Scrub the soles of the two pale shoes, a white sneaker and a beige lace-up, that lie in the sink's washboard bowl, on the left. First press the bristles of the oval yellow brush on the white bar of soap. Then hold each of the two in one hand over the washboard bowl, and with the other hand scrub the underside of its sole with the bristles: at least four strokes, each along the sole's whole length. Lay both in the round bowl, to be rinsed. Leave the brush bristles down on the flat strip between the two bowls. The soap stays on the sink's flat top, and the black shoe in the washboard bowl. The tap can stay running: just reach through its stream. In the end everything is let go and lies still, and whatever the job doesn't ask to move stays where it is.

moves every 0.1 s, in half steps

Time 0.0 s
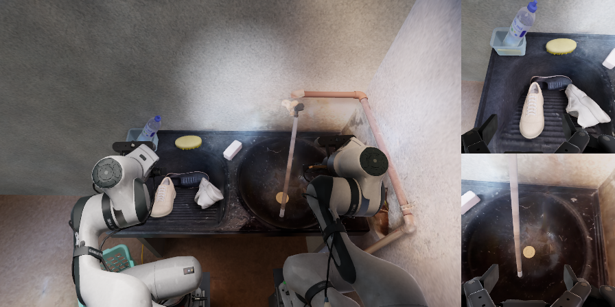C557 R580715372496589546600501507089e575666221 L425711366495587550600503504089e457665217

R480504507498506502500
R461510515498512504500
R434516526495518508500
R415520534495524510500
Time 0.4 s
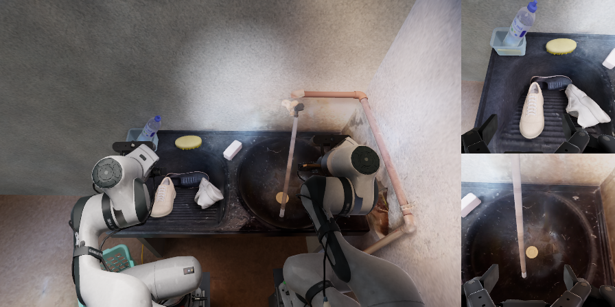C557 R574716373497589546600503501089e575665222 L425711366495587550600503504089e457665217

R411522538493526512500
R409524542493528512500
R409522544493528514500
R409518546493528514500
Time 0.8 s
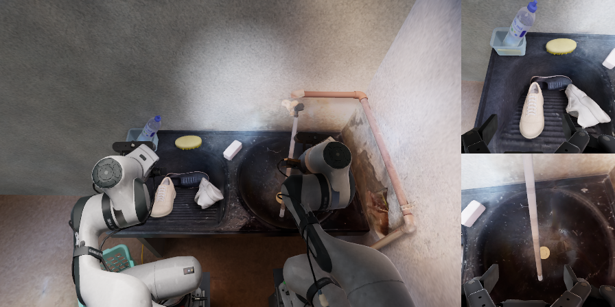C557 R561721377499590544599507488089e573658228 L425711366495587550600503504089e457665217

R429510539493522512500
R427510539493522512500
R421510543493524514500
R409512544493526514500
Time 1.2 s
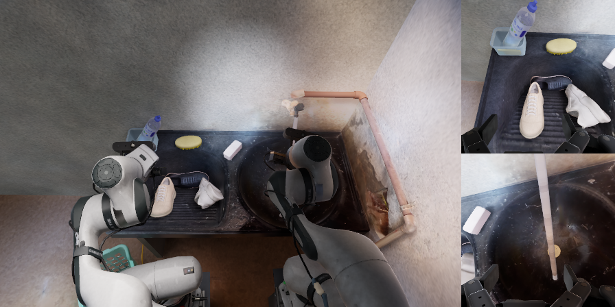C557 R553723380499591541597511479089e571653234 L425711366495587550600503504089e457665217

R423510539493522512500
R421512541493522512500
R417512542493524512500
R409514546493528514500
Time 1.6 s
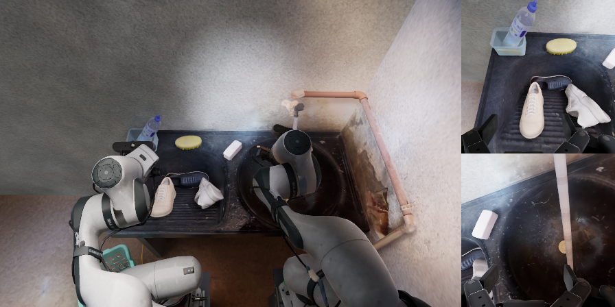C557 R540726384499592539593515467089e568647243 L425711366495587550600503504089e457665217

R427510539493522512500
R427512543493524512500
R423512545493526512500
R413514548493528514500
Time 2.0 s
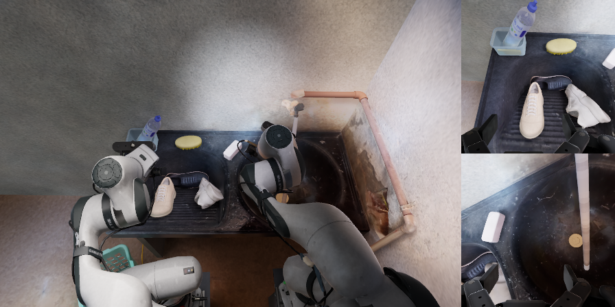C557 R529728388500593536588517456089e564643252 L425711366495587550600503504089e457665217

R427512541493522512500
R423514543493522514500
R419514545493526514500
R409516548493528514500
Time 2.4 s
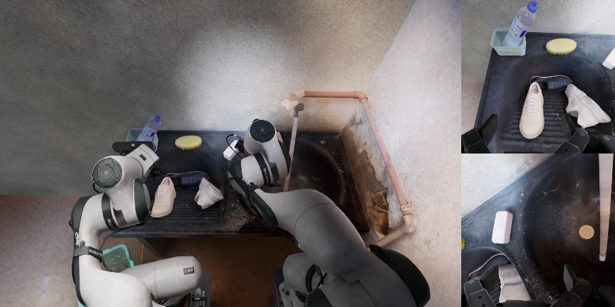C557 R518731392499594534582520446089e561640261 L425711366495587550600503504089e457665217

R423512541493522512500
R423514545493522512500
R423514549493526512500
R414516554493528512500
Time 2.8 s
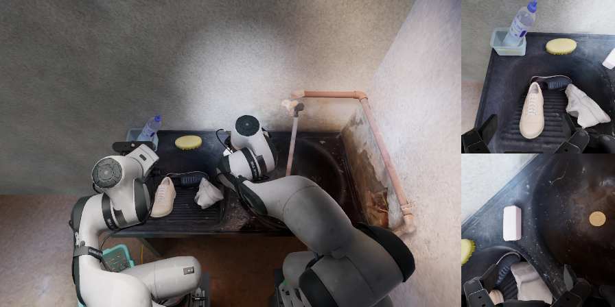C557 R507734396498595531574522437089e558639271 L425711366495587550600503504089e457665217

R431514547495522510500
R426516551495522510500
R424516555495524512500
R416518558493528512500
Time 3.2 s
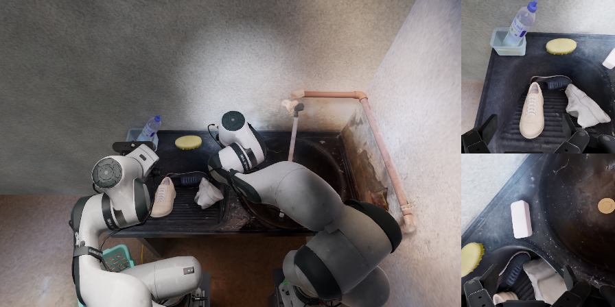C557 R497737401498596529566524428089e557638283 L425711366495587550600503504089e457665217

R429514549493522512500
R426518553493522512500
R426520559493524512500
R418522563491528513500
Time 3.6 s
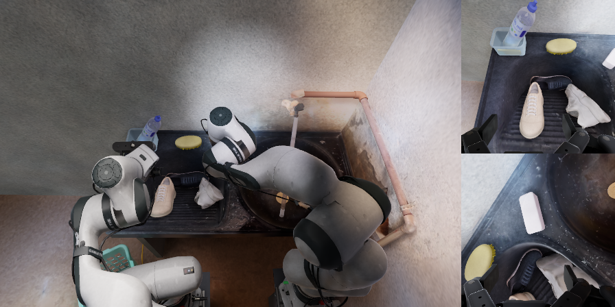C557 R487740407496596529556526421089e558639297 L425711366495587550600503504089e457665217

R430518551491522511500
R430520553489522511500
R428522555489524511500
R420524559489528511500
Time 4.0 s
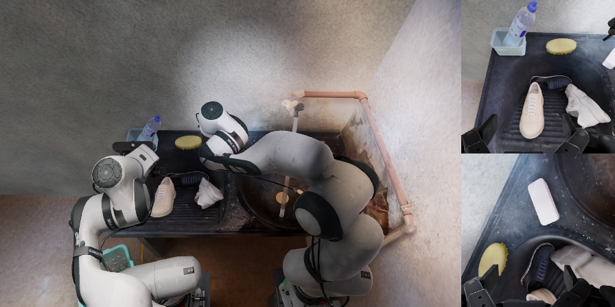C557 R477743414493596527546527415089e559643312 L425711366495587550600503504089e457665217

R436520550489524507500
R438524556489524507500
R438526562489526507500
R429528569491528509500
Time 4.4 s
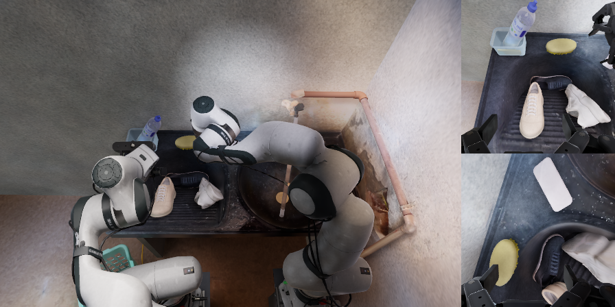C557 R468746420491597524535525410089e558649325 L425711366495587550600503504089e457665217

R442524556492522505500
R442526558492522505500
R444524558494524506500
R444520558494524506500
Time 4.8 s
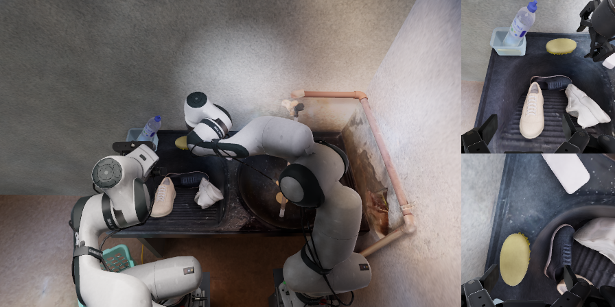C557 R460750427488597521524524406089e554656334 L425711366495587550600503504089e457665217

R448520553494522504500
R461514543496518502500
R467510540496514502500
R476508534498514500500
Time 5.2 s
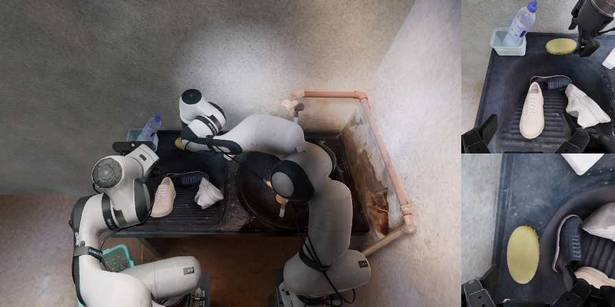C557 R454753432487597520517522404089e550663340 L425711366495587550600503504089e457665217

R480506531498512500500
R482504529498512498500
R484504525498510498500
R484502525498510498500
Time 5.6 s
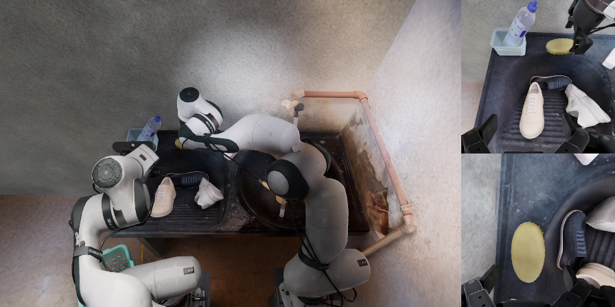C557 R451754434486597519513521403089e547666342 L425711366495587550600503504089e457665217

R484504523498510498500
R489502521500510498500
R493502518500508498500
R497500514500506498500
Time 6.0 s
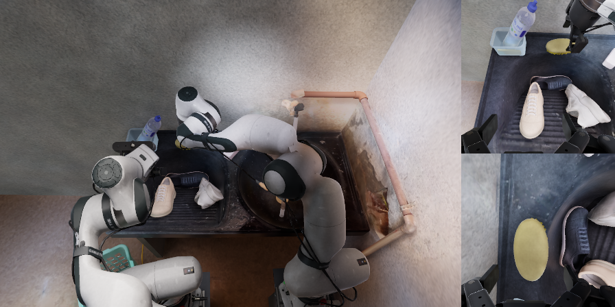C557 R449755436486597519511520403089e546668343 L425711366495587550600503504089e457665217

R501498512
R501496512
R501496510
R501498508
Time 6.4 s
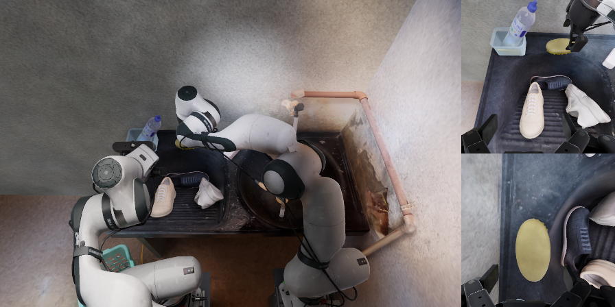C557 R449755437486597519510520403089e545669344 L425711366495587550600503504089e457665217

R500498504
hold
hold
hold
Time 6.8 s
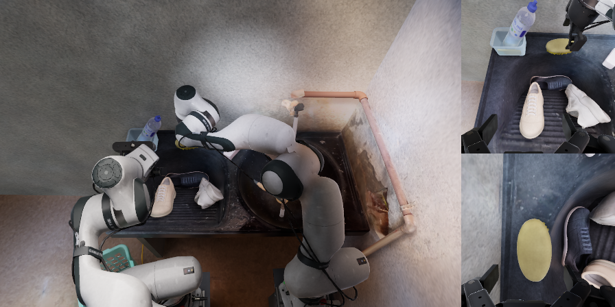C557 R449755437487597519509520403089e544669344 L425711366495587550600503504089e457665217

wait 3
R498520502
R496542506
R493568510
R487586515
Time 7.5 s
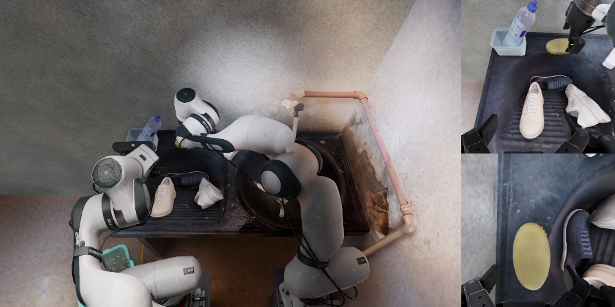C557 R450759437489598518509519402089e544671345 L425711366495587550600503504089e457665217

R483568515
R483556515
R483544515
R485530515
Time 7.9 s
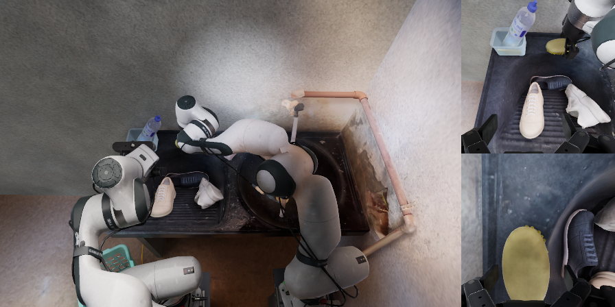C557 R449771438490598518509519402089e542676347 L425711366495587550600503504089e457665217

R485524515
R487514511
R487506511
R489500507496500504487
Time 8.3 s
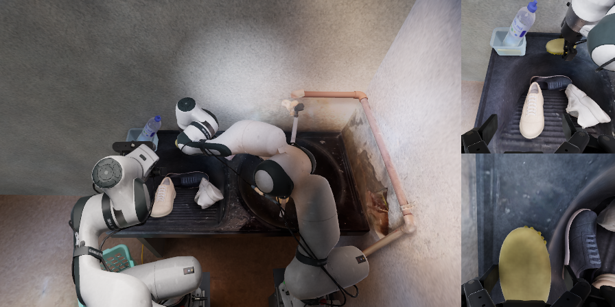C557 R448773439489598518509519402088e541678348 L425711366495587550600503504089e457665217

R490498503488500503487
R492498499480500501490
R490500493474498502500
R484502493478496504500
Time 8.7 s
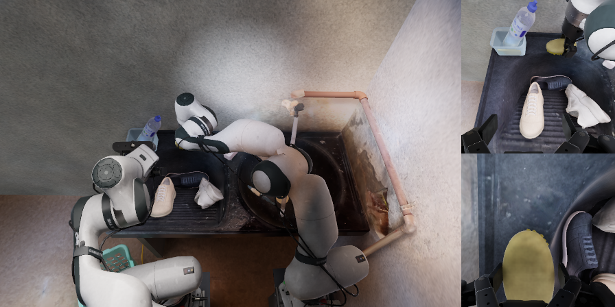C557 R450773440493599512508512401076e539681349 L425711366495587550600503504089e457665217

R480502495483496507500
R480502495489496507500
R482500493491496507500
R485496491493496508460
